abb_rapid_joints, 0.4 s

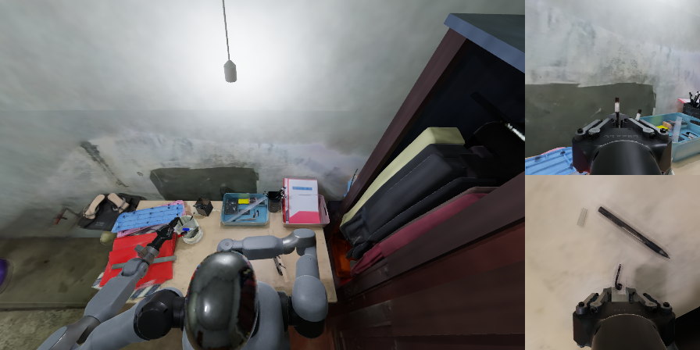R joints -13 80 -63 106 154 37 84, 205 106 18, -14 10 -98, -55 -84 0, 24. L joints 122 -28 -49 -100 -64 -29 23, 454 382 191, 91 -42 -3, -42 -91 5, 6. Camera -62 -65 1238, 62 -2 -79, 0 -100 2
T_ROB_R: MoveAbsJ [-13.1,80.1,-63.0,106.1,154.4,37.3,84.1], vmax, fine, tool0;
T_ROB_R: g_MoveTo 24.1;
T_ROB_L: MoveAbsJ [122.1,-28.0,-48.6,-100.3,-64.5,-29.5,22.5], vmax, fine, tool0;
T_ROB_L: g_MoveTo 6.0;

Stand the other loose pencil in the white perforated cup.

T_ROB_R: MoveAbsJ [-13.6,79.9,-63.3,105.6,154.3,36.8,83.6], vmax, fine, tool0;
T_ROB_R: g_MoveTo 0.0;
T_ROB_L: MoveAbsJ [119.4,-30.7,-48.2,-99.0,-62.8,-27.8,25.0], vmax, fine, tool0;
T_ROB_L: g_MoveTo 17.6;
